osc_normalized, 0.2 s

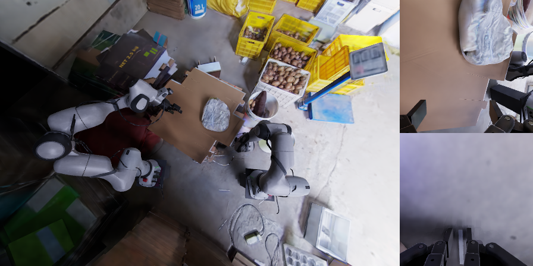R 350 -359 13, -6 9 -99, -80 -60 -1, 23. L 429 232 614, -8 -54 -84, -13 -83 54, 88. Camera 63 -2 1476, 25 6 -97, 10 -99 -3

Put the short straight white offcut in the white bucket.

[-0.004, 0.000, 0.001, 0.000, 0.000, 0.000, 0.52, 0.000, 0.000, 0.000, 0.000, 0.000, 0.000, -1.00]
